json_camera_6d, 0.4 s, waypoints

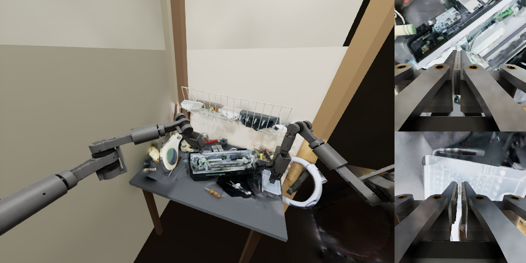R 413 267 739, 0 86 51, 27 -49 83, 5. L 23 120 812, 29 54 79, 83 27 -48, 0. Base. Camera 675, -1 -87 -50
{"right": {"position": [0.413, 0.267, 0.739], "rotation": [-0.963, -0.133, 0.233, 0.268, -0.488, 0.831], "gripper": 0.005}, "left": {"position": [0.023, 0.120, 0.812], "rotation": [0.472, -0.798, 0.375, 0.834, 0.266, -0.484], "gripper": 0.000}, "base": [0.000, 0.000, 0.000]}

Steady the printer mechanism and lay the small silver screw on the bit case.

{"right": {"position": [0.414, 0.273, 0.742], "rotation": [-0.963, -0.135, 0.234, 0.270, -0.487, 0.831], "gripper": 0.001}, "left": {"position": [0.023, 0.118, 0.811], "rotation": [0.472, -0.798, 0.375, 0.834, 0.266, -0.484], "gripper": 0.000}, "base": [0.000, 0.000, 0.000]}
